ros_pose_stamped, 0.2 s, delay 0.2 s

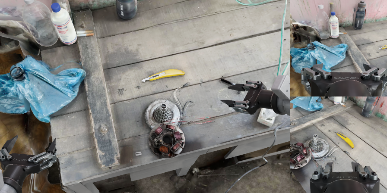R 455 -241 161, 55 42 -72, 71 -69 14, 47. L 421 310 218, 79 -25 -56, -30 -95 0, 101. Camera 111 87 1006, 42 -9 -90, -22 -98 0
right_pose: {position: {x: 0.4554, y: -0.2414, z: 0.1606}, orientation: {x: -0.843, y: -0.387, z: -0.365, w: 0.083}}
right_gripper: {position: 0.0468}
left_pose: {position: {x: 0.4209, y: 0.3096, z: 0.2178}, orientation: {x: 0.872, y: -0.133, z: 0.465, w: 0.071}}
left_gripper: {position: 0.1010}

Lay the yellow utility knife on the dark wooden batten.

right_pose: {position: {x: 0.4998, y: -0.2198, z: 0.1414}, orientation: {x: -0.823, y: -0.453, z: -0.330, w: 0.089}}
right_gripper: {position: 0.0455}
